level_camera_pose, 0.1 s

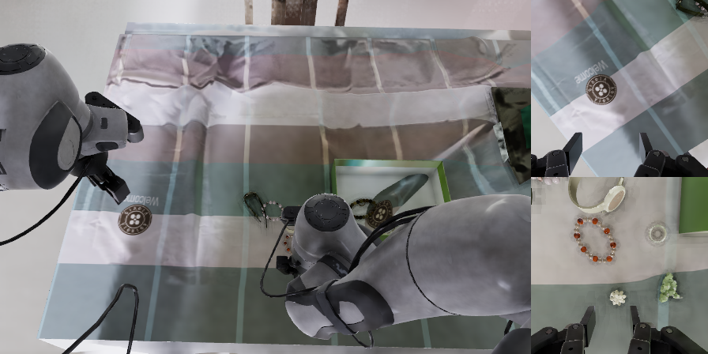R 91 921 253, 0 100 0, 100 0 -2, 40. L -306 711 362, -1 100 -1, 80 0 -60, 63. Camera 964, 0 88 48, 100 0 0
R523730313500600500600500498040 L423678340499600499580500440063

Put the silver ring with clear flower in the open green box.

L424677341500600500580500440062
